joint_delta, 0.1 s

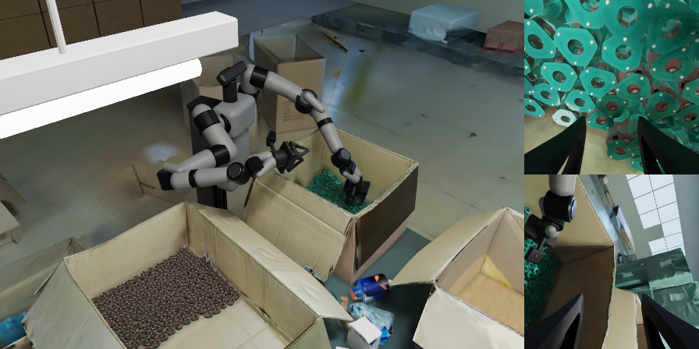R joints 39 85 75 -127 49 -29 -48, 445 -198 1221, 50 85 -19, 42 -5 91, 47. L joints -75 5 -100 -50 24 41 -47, 580 134 848, 12 25 -96, -99 -5 -13, 42. Torso joints 640. Base. Camera 959 -1471 2072, -39 73 -56, 88 47 0

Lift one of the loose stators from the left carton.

R500500500500500500500501 L501500500502500499500496 B500500500
